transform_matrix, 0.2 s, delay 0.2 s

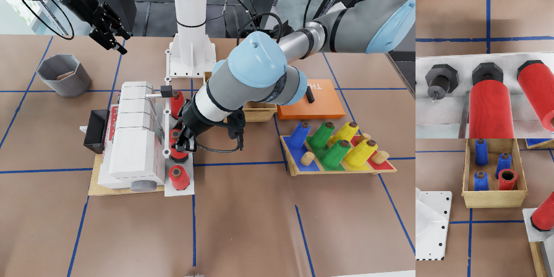R 263 -216 303, 1 50 -87, 100 -2 0, 70. L 594 -49 266, -1 -50 -87, 100 -2 0, 49. Camera 801 6 705, -41 7 -91, 6 100 5
right matrix: 0.017 1.000 0.011 0.263 0.866 -0.020 0.500 -0.216 0.500 0.001 -0.866 0.303; gripper: 0.070
left matrix: 0.019 1.000 -0.006 0.594 0.867 -0.019 -0.498 -0.049 -0.498 0.005 -0.867 0.266; gripper: 0.049

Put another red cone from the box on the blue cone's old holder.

right matrix: 0.017 1.000 0.010 0.263 0.866 -0.020 0.499 -0.216 0.499 0.000 -0.866 0.301
left matrix: 0.012 1.000 -0.006 0.593 0.867 -0.013 -0.497 -0.051 -0.497 0.001 -0.868 0.259; gripper: 0.009
